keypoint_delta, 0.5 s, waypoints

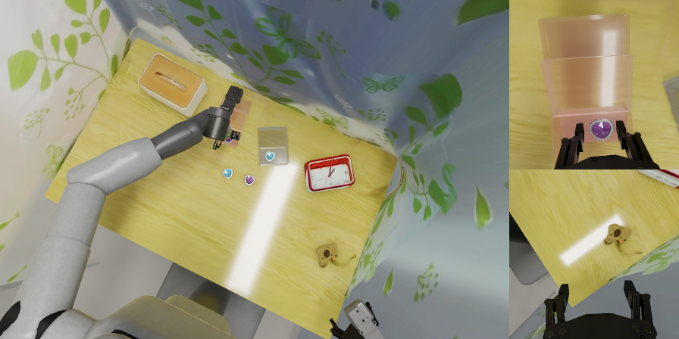R 223 855 -217, -25 90 36, 82 0 57, 72. L -89 1071 290, 5 98 17, 96 0 -29, 43. Camera 1096, 0 99 16, 100 0 0

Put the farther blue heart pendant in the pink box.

R500500500500500500500500500 L498448483507500493499500506
